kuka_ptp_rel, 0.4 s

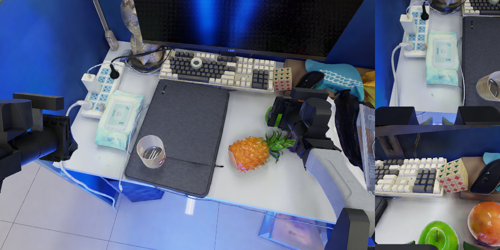R joints 5 133 98 6 -8 4, 622 -226 66, 86 20 -48, 17 -98 -12, 74. L joints 5 78 75 -46 2 2, 337 331 206, 65 2 -76, 5 -100 1, 14. Camera 159 -20 763, 47 12 -88, 20 -98 -2

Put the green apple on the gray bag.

R: PTP_REL {A1 -0.05, A2 0.06, A3 0.10, A4 0.45, A5 -0.31, A6 -0.22}
R: GRIP(19.5)
L: GRIP(13.8)
